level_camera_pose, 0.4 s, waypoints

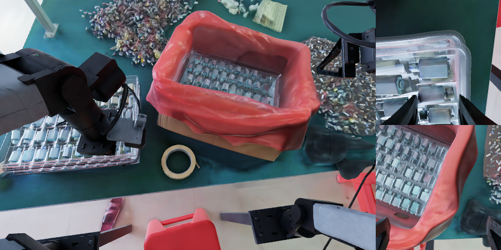R 330 238 258, -4 88 47, 99 -1 10, 98. L -170 432 154, 3 100 -3, 2 -4 -100, 43. Camera 547, 5 89 45, 100 -6 0
R583559315496588547599499510098 L458608288503600497502496400043

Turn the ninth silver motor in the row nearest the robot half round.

L457612289500600498504498400043
